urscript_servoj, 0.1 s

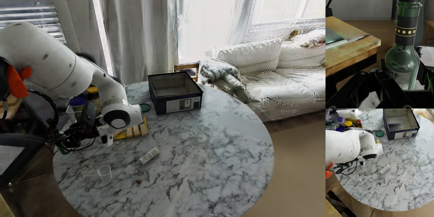R joints -33 44 25 -105 22 80 26, 385 79 104, -72 66 -21, 68 74 2, 47. Camera 230 -571 602, 65 51 -57, 60 -80 -2
servoj([-0.5811, 0.7730, 0.4332, -1.8397, 0.3760, 1.4045, 0.4513])
rq_move(120)

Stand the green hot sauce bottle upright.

servoj([-0.5698, 0.8212, 0.4297, -1.7930, 0.3925, 1.3760, 0.4731])
rq_move(234)
